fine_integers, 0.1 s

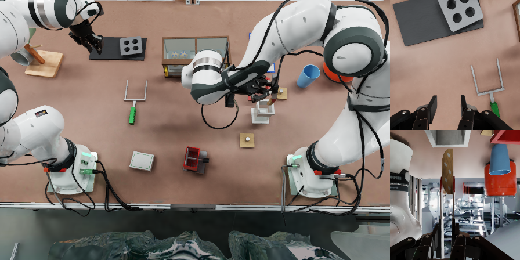R 234 -317 265, -1 -99 -17, 100 -1 -1, 27. L 427 416 241, 0 0 -100, -25 -97 0, 41. Camera -234 -27 1034, 36 1 -93, 1 -100 -1
23356,-31679,26463,13343,13354,-11446,2720,42672,41561,24146,-31118,3954,2,4064

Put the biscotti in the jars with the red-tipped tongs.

23358,-32283,24976,13353,13357,-11407,2630,42654,41564,24148,-31120,3954,1,3991
